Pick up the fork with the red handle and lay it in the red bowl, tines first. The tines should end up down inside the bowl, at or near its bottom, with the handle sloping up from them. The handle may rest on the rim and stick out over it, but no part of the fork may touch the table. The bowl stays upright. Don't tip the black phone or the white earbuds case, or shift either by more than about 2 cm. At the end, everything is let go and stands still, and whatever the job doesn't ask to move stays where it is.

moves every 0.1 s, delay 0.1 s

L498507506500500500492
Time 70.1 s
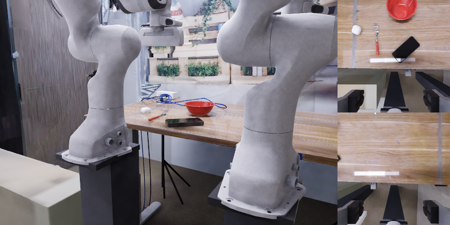C512 R598502476500600503587501451079e540419374 L490505539499600500586501449079e433418441

L496513512500500500492
L493527523500499500494
L492534529
L490543535500499500488
L490546538
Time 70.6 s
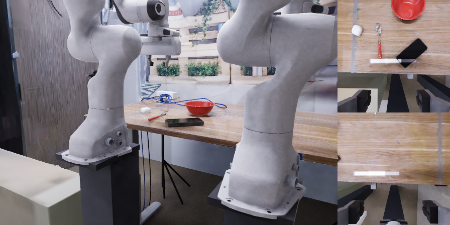C512 R598502476500600503587501451078e540419374 L487516548499600500587501450060e439415452

L490549539500499500489
L490550537
L491552534500499500490
L492553531500498499500
L495549524500499499489
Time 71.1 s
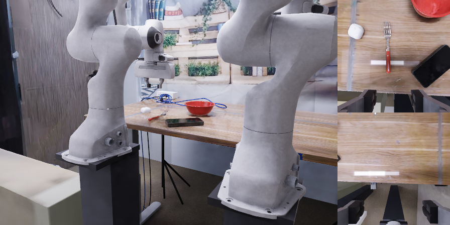C512 R598502476500600503587501451078e540419374 L482542566499600500588500452041e453414483

L496543518
L498532511500499500494
L499526507
L501517503
L501512501
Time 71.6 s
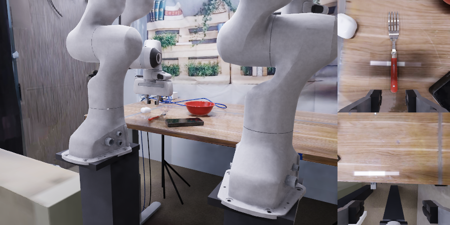C512 R598502476500600503587501451078e540419374 L480561573499600499589500454031e462421502

L500505501
hold
hold
hold
hold
L501508501
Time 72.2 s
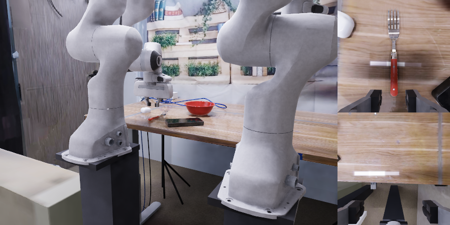C512 R598502476500600503587501451078e540419374 L480563573500600500589500454031e463423505

L501514502
L502523503
L502527503
L501525502
L501520502
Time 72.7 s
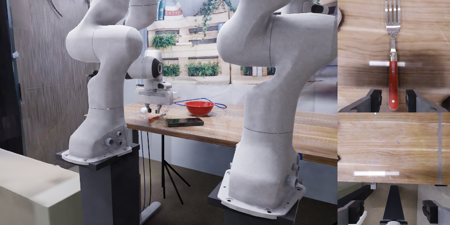C512 R598502476500600503587501451078e540419374 L481573573499600499589500454031e466428512

L500512502
L501509501
L500506500
L500504500
L500501501501499499469
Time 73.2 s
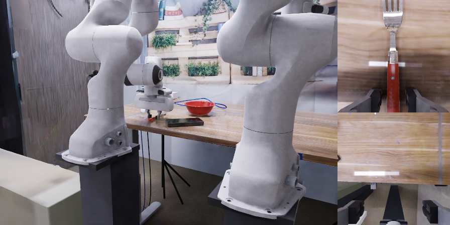C512 R598502476500600503587501451078e540419374 L481578574499600499589500454031e468432517

L500500501500499499469
L500500500500500500484
L500500500500500500485
L500500500500500500485
L500500500500500500485
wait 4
L500493500
L500486500
L504471500
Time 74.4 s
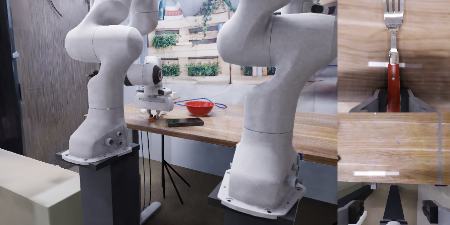C512 R598502476500600503587501451078e540419374 L481577574500600500589500454015e467431516

L508461499499500501490
L521455500496500503490
L530454500493500504490
L541461503490500505490
L545467504489500506490
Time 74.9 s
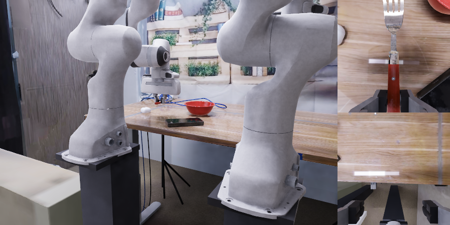C512 R598502476500600503587501451078e540419374 L491557574497600493589499454015e466423503

L550478505489500506490
L554483505490500506490
L548491505492500505490
L541494505493500503490
L530497504495499502490
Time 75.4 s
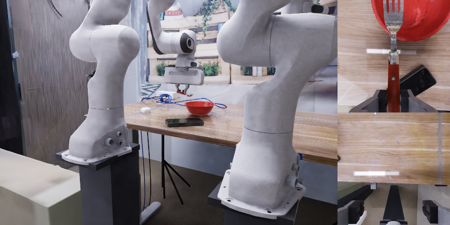C512 R598502476500600503587501451078e540419374 L516547576488596477589500454015e474426505

L525499502497499502490
L516500502
L511501500499500500490
L503500501
hold
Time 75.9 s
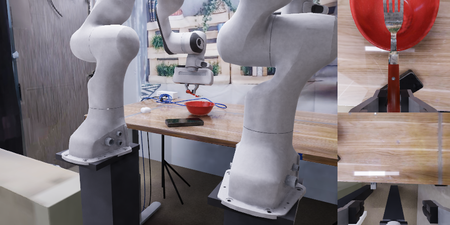C512 R598502476500600503587501451078e540419374 L526548576486595473589500454015e479430508

hold
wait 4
L502505504497500502490
L504510508494500503490
L507518513489500506490
L508521514486500507490
